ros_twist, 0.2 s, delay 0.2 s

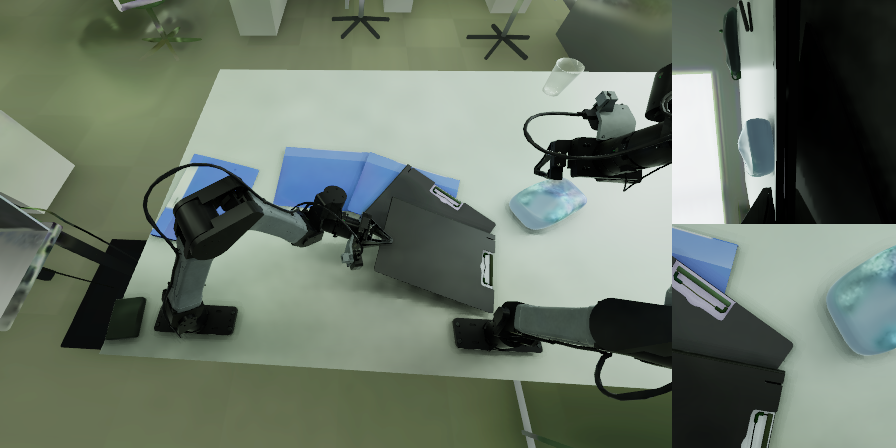R 276 -424 303, 45 0 -89, -2 -100 -1, 98. L 211 -106 79, -20 -96 -22, 1 22 -98, 6. Camera -85 -1 727, 46 4 -89, 5 -100 -2

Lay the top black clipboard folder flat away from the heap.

right_twist: {linear: {x: 0.000, y: 0.000, z: 0.000}, angular: {x: 0.00, y: 0.00, z: 0.00}}
right_gripper: {position: 0.098}
left_twist: {linear: {x: 0.003, y: 0.000, z: 0.001}, angular: {x: 0.01, y: 0.02, z: -0.01}}
left_gripper: {position: 0.000}
